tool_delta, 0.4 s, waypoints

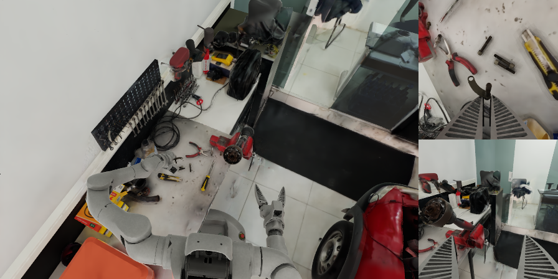R 314 1173 422, 10 35 93, 99 -1 -10, 119. L -193 1454 713, 15 85 50, -66 46 -59, 11. Camera 1562, 2 86 50, 100 -2 0

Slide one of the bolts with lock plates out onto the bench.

R500500500500500500499 L471548521496488499490
